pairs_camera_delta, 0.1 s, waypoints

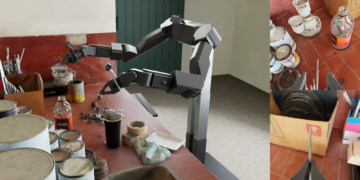R -470 -177 1987, -73 54 -41, -61 -25 75, 2. L -156 10 1473, -86 47 18, 12 -15 98, 27. Base. Camera 792, 0 -94 -34

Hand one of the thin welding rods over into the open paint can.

R: position x=+0 y=+0 z=+0 rotation rx=-0.5 ry=+0.4 rz=+0.6 grip=-2 | L: position x=-1 y=-2 z=+0 rotation rx=-0.2 ry=-0.4 rz=-0.4 grip=+1 | base forward=+0 left=+0 turn_left=+0.0
